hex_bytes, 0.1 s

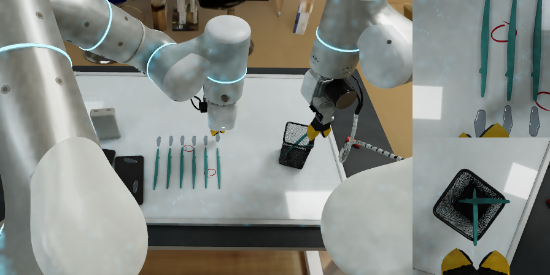R 290 682 573, -1 100 0, 95 0 32, 17. L 43 795 681, 0 100 1, -100 0 -1, 7. Camera 836, 1 77 64, 100 -1 0

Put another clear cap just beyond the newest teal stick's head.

7FE803855800800800E037FC7FB842800800800FFF
